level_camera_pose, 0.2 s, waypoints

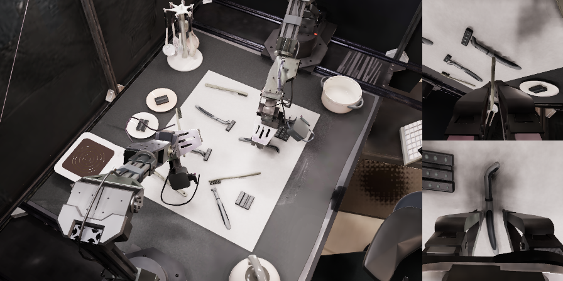R 149 973 651, 0 100 -1, -38 -1 -93, 23. L -82 904 613, 13 77 63, -95 28 -14, 3. Camera 989, 0 83 56, 100 0 0
R537743413500600499462499407023 L479726403513577563405528486003

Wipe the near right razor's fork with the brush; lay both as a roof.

R537743413500600500462500407023 L479726403513576564405529486000
